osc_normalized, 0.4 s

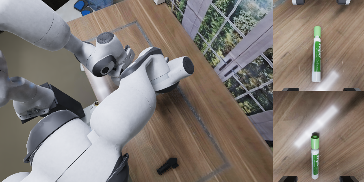R 587 17 103, -31 35 -88, -74 -67 0, 46. L 506 108 97, 19 -22 -96, -74 -67 0, 46. Camera 379 -216 855, 14 27 -95, 87 -48 0

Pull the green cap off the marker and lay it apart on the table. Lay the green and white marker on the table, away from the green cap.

[0.003, 0.006, -0.067, 0.000, 0.000, 0.000, -0.16, 0.022, -0.009, -0.068, 0.000, 0.000, 0.000, -0.19]
